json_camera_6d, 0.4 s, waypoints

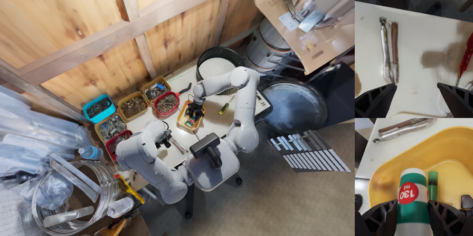R 117 11 1261, -18 77 62, -63 -57 53, 35. L -86 160 1128, 9 40 91, -74 64 -21, 56. Camera 1258, 0 -31 -95
{"right": {"position": [0.117, 0.011, 1.261], "rotation": [-0.760, 0.291, -0.581, -0.625, -0.571, 0.531], "gripper": 0.035}, "left": {"position": [-0.086, 0.160, 1.128], "rotation": [0.668, 0.656, -0.352, -0.739, 0.641, -0.208], "gripper": 0.056}}

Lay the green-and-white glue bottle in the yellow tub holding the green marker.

{"right": {"position": [0.115, 0.013, 1.267], "rotation": [-0.754, 0.297, -0.585, -0.631, -0.574, 0.522], "gripper": 0.049}, "left": {"position": [-0.086, 0.159, 1.129], "rotation": [0.668, 0.656, -0.352, -0.739, 0.641, -0.207], "gripper": 0.056}}
